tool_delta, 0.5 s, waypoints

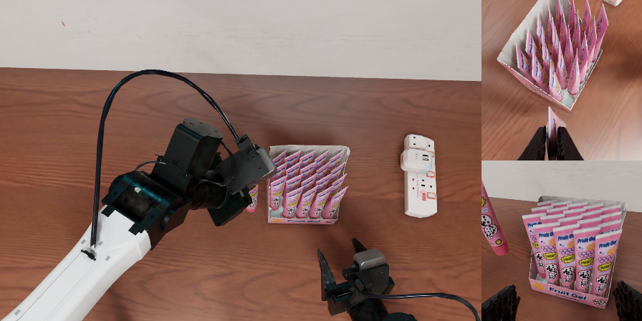R 168 690 163, -28 22 93, 96 -1 29, 65. L 10 635 266, 59 73 34, 46 4 -89, 6. Camera 878, 0 90 44, 100 0 0

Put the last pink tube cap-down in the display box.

R500500500500500500501 L516508535497502502494
